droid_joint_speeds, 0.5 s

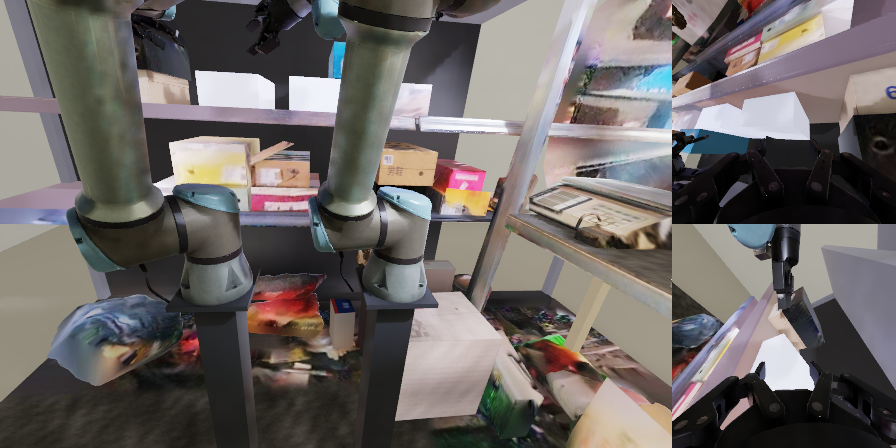R joints 99 -113 106 -137 -48 87, 390 173 184, 49 75 -43, 53 13 84, 72. L joints 127 -111 106 -126 -145 39, 382 387 160, 79 -42 -44, 44 90 -8, 71. Camera -565 -1 -2, 93 -10 -36, -8 -100 5

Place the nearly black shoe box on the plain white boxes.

[0.19, 0.09, -0.03, -0.14, -0.18, 0.18, 0.18, 0.13, 0.09, -0.09, 0.11, -0.05, 0.40, 0.18]
